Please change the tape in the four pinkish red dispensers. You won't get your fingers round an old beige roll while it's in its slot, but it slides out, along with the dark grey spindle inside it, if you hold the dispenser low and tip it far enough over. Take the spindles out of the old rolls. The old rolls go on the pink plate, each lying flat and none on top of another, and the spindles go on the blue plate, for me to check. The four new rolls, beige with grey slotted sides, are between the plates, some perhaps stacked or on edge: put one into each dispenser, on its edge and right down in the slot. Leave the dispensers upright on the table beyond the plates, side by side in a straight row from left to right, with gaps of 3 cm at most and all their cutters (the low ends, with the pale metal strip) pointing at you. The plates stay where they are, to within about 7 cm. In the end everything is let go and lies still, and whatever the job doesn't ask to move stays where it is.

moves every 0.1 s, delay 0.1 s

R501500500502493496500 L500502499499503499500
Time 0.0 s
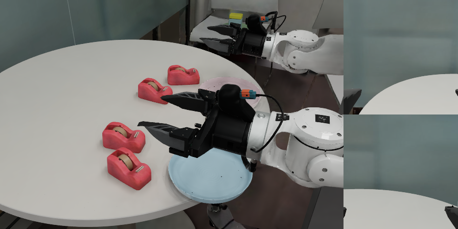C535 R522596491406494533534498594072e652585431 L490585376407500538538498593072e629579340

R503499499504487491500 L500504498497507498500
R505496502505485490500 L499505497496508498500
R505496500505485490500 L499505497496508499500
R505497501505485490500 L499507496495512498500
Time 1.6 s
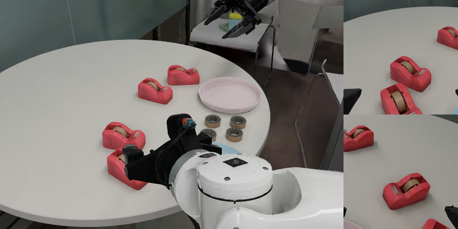C535 R529595490427551455440483578072e652571493 L490598370463535586593508537072e592570301

R504499502504485490500 L499505497496508498500
R503499502505486490500 L499507496495512497500
R504499502505485490500 L499509495494515496500
R504499501504486490500 L498509494494514496500
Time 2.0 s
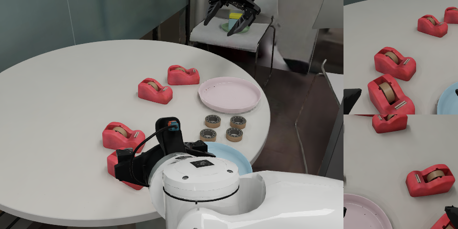C535 R531594489447563444422489562072e644560507 L491601369480543588598506520072e581566298

R503499503503489492500 L499508496494512497500
R502500502503491494500e483470519 L499507497495510498500
R502500502503491493500e482470517 L499507496496510498500
R504500502503490492500 L499507496495511497500e471482497
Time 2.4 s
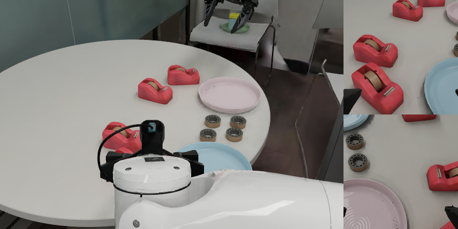C535 R532594490461570440414495550072e636551515 L491604367494549587600503505072e571562297

R503499502503490493500 L498506496495510497500e471480498
R499498501502494497500 L500505496497506498500
R498498500e497494503 L500503499
Re501493502
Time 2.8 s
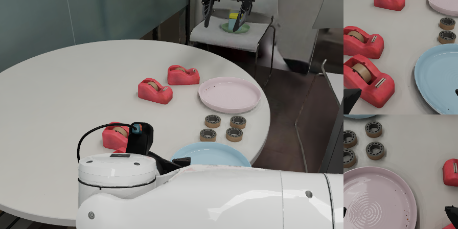C535 R533594490473574439408500540072e629549517 L491606366506553585600500493072e562557297

hold
hold
hold
hold
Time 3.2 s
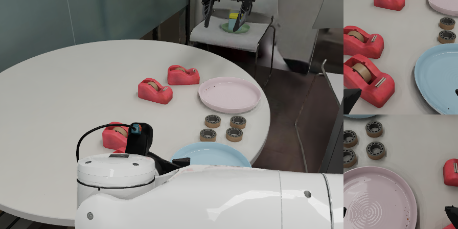C535 R534594490473575439408500540072e629548518 L491606366506553585600500493072e562557297

hold
L499504509492496500500
L498508518485493500500
L501507523483493500500
L501509523483492500500
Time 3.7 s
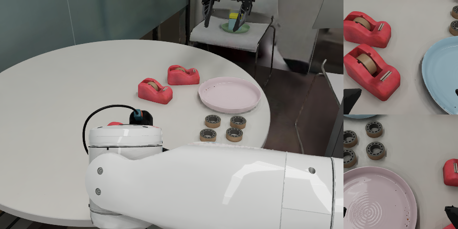C535 R534594490473575439408500540072e629548518 L489609371498567574600499504072e562555296

L502509524485491500500
L500508525486490499500
L500508526488488498500
L499508528490486499500
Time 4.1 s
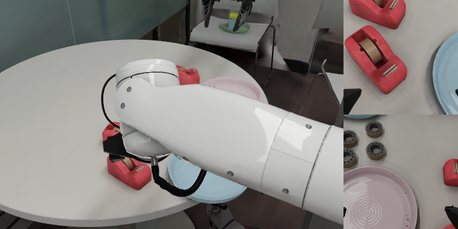C535 R534594490473575439408500540072e629548518 L489613379490580559598499519072e560556297

L499508529493485499500
L499508529496484499500
L499508527499483500500
L500508527501482501500
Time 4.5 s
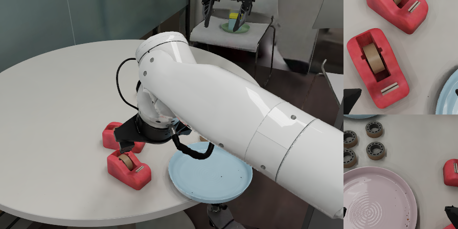C535 R534594490473575439408500540072e629548518 L487617392478585548590499544072e557564304

L498511521500480503500e491495502
L501514523502478503500e503518512
L502513524505479504500
L504511524506481505500e519534519
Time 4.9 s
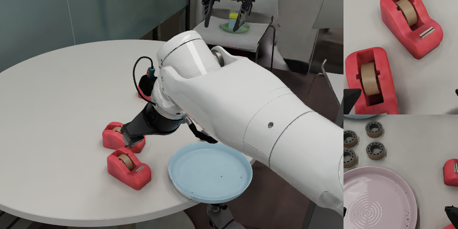C535 R534594490473575439408500540072e629548518 L485620400460582542574502567072e556567307

L503508521507483506500e516524515
L501507518506484507500
L503509517506485507500
L502508517506486509500
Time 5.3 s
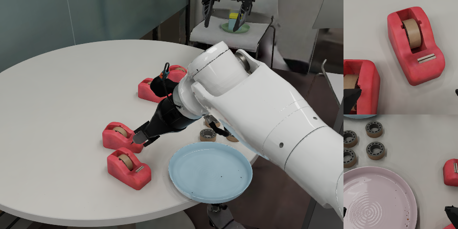C535 R534594490473575439408500540072e629547518 L484623408441572537555502584072e563578314

L504507510503492505500e506509509
L504507508502493503500e505508509
L497503507502490506500
L502506510503491505500
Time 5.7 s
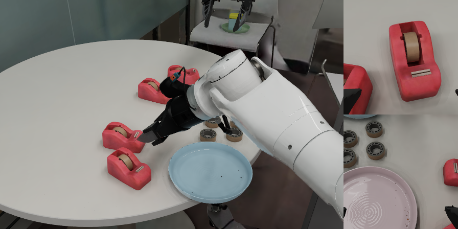C535 R534594490473575439408500540072e629547518 L484624412430564531542502591072e567584320

L503506505502495503500
L502505503501496502500
L500504504501494504500
L501505506502494504500
